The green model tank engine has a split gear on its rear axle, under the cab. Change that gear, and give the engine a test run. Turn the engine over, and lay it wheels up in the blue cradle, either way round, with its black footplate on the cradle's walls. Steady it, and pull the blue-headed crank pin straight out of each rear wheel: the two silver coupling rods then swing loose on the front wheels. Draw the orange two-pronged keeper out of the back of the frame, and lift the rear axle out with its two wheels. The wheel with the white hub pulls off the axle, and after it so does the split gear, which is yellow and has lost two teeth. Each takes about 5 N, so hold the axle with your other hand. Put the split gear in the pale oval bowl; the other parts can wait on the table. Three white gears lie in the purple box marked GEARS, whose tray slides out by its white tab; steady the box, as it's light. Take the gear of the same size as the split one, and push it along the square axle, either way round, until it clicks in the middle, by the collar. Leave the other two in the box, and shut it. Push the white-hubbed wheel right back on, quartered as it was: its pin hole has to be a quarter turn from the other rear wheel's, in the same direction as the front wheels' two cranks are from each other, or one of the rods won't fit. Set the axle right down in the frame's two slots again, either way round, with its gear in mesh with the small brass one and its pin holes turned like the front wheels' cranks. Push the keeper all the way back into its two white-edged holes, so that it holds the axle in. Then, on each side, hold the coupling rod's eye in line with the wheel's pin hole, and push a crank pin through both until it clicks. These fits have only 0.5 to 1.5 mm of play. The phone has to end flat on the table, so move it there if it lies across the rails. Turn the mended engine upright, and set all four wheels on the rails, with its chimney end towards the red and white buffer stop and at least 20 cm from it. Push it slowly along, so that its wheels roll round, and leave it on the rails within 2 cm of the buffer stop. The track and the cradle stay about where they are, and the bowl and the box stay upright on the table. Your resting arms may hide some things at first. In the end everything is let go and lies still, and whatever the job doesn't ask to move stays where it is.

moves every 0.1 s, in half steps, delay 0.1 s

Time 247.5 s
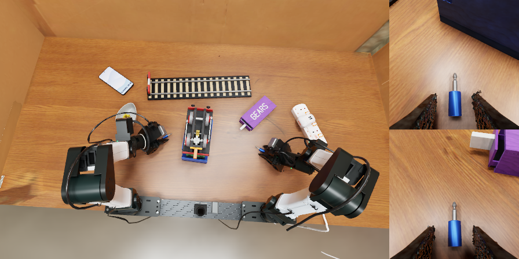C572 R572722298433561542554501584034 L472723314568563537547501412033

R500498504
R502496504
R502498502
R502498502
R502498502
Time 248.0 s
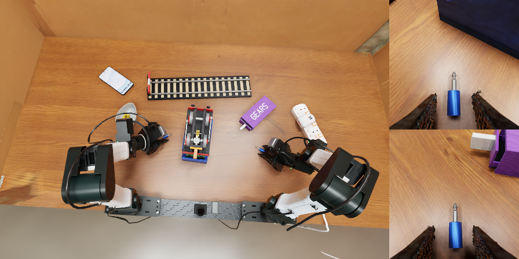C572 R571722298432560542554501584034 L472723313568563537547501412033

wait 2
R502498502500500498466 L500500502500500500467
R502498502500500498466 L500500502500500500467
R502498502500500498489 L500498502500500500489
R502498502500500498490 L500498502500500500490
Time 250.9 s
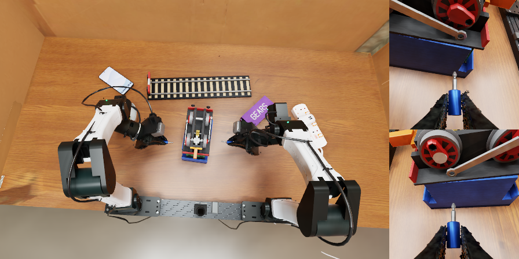C572 R533693299420560501512513598011 L476698300577561482495479402011

R471506505490500501490 L528484501504514497490
R477506507492502499490 L526488505504508498490
R481508508494504499490 L523492509506504499490
R483508506494504499490 L523492509506500497490
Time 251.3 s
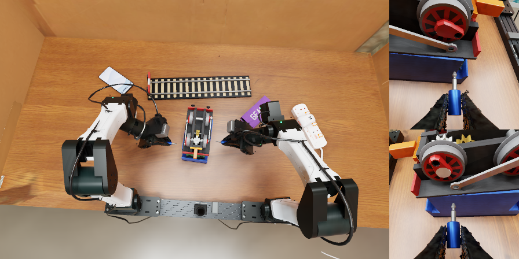C572 R528693299420560499510515598011 L480697299576561477487479403011

R486510502492504499490 L521492511504498497490
R490512501492502497490 L517490506
R490512501494502497490 L520488504
R490512501 L522488505505498495490
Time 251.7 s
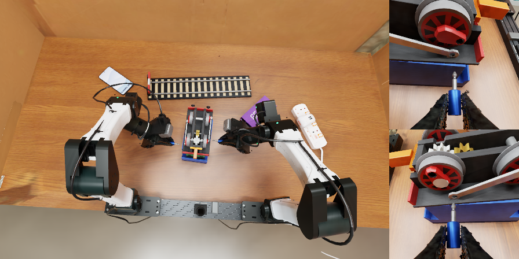C572 R526692300419559499511516598011 L482698299575562476486479403011

R494512501 L520486502505498495490
R498514498494502497490 L514486502503498494490
R502514498 L510486501503496494490
R502514498 L508486503505498495490
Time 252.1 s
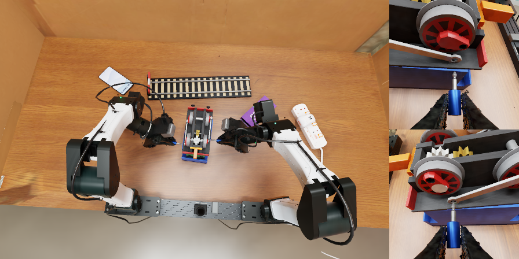C572 R524692300420559499511516598011 L484698299574562476486479403011

R502514498 L508486501505498495490
R502512498 L508486501507498495490
R502512498 L506488501505498495490
R502512498 L504494497
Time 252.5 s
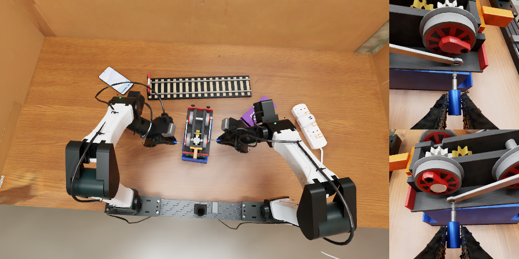C572 R524693300420560500512516598011 L484696300575562478487481403011

R500510498 L502500496
R500506496
R500504496
R500504496
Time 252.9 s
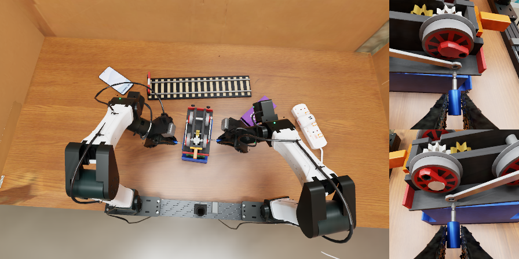C572 R524694300420560499512517598011 L485696299576561478487481403011

R500504496
R500504496
R500504496
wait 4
R498500500
R496500500 L502498500
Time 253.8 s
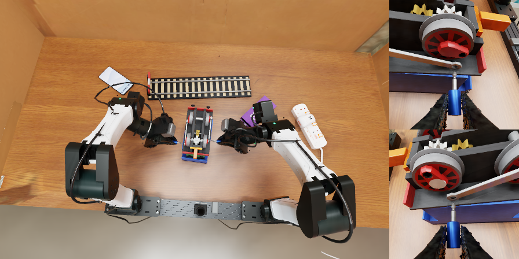C572 R524694300420560499512518598011 L485696299576561478487481403011

R496500500 L502498498
R496500502 L504496498
R496500502 L504498500
R494500501 L504498500
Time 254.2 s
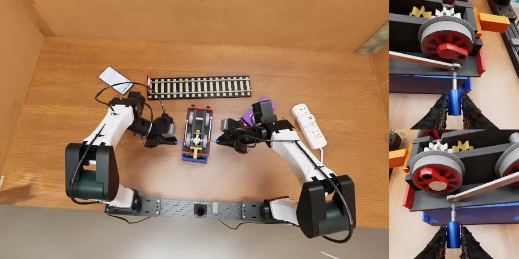C572 R524694300420560499512517598011 L485696299576561478487482403011

R494500501 L504498500
R494500499 L506498501
R494502499 L506498499
R494502501 L506500499
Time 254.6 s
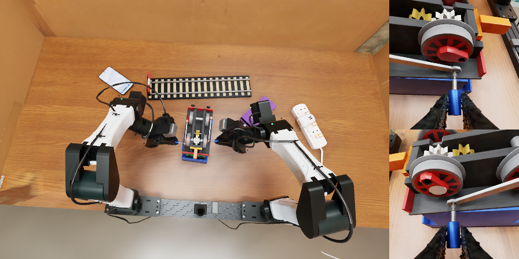C572 R523694300420560499511517598011 L486696299576561478487482403011

L504500498
hold
hold
hold
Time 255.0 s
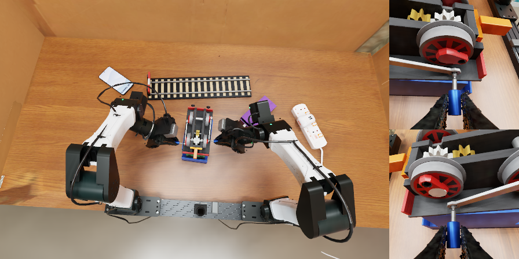C572 R522694300420560499512518598011 L486696299576561478487481403011

hold
R500498500
R498494498 L502500500
R498492496
R498490496 L502500498
R498488496 L500496498
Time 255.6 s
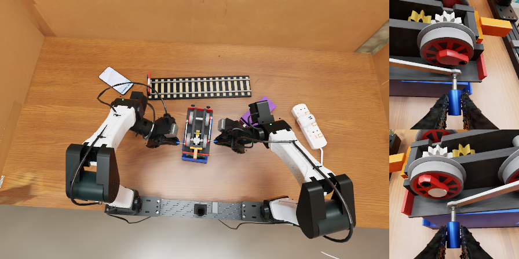C572 R522694300420560499512518598011 L487696299576561478487481403011

R499486494 L500494496
R499484494 L500494498
R499482492 L500494498
R499482494 L500496498
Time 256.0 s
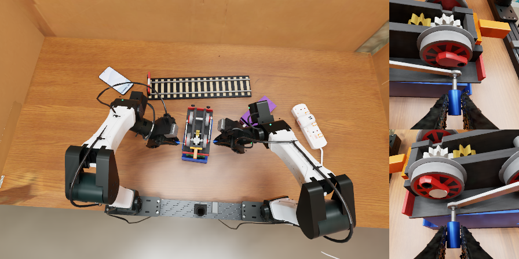C572 R522694300420560498512519598011 L487695299576561479487482402011

R500482496 L500496498
R500484496
R500484496
R500484498
R500484498
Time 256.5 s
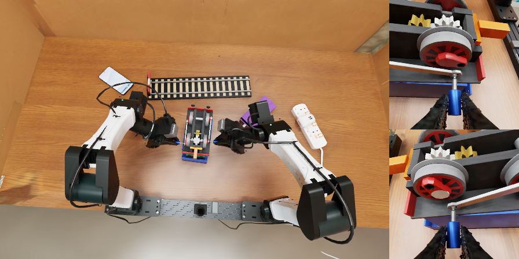C572 R522694299420560498512518598011 L487695299576561479487483402011

R500488500
R500492502
R500494502
R500494502
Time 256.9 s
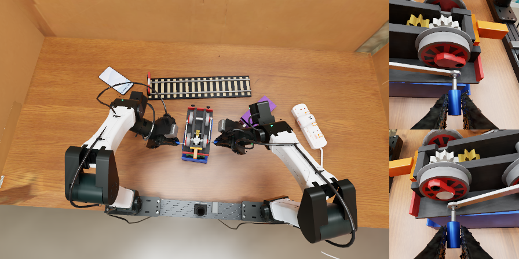C572 R522693299420560499512518598011 L487695299576561479487482403011

R500494502
R498496504
R500496504
R498496504
R498496504
R498496504
R500496504
R500498504
hold
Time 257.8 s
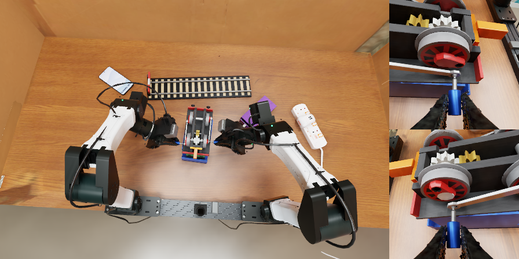C572 R522692299420560499512518598011 L487695299576561478487482403011

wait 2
R500498500 L500496502
R500496498 L500494500
R500494496 L500494500
R500492496 L500492502
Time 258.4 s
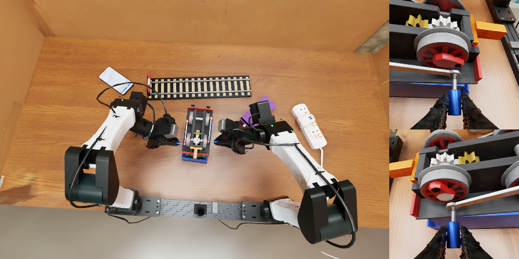C572 R522692299420560499512518598011 L487694298576561478487481403011

R501490494 L500494502
R501490494
R501490494
R500490496
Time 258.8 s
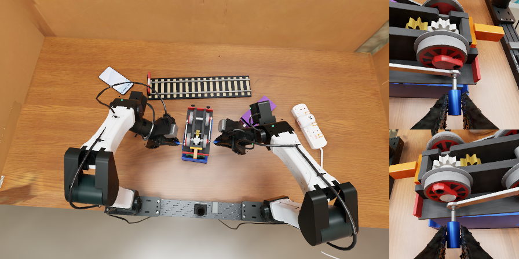C572 R522691298420560499512518598011 L487694298576561478487481403011

R498492496
R500494496
R500496496
R500498496
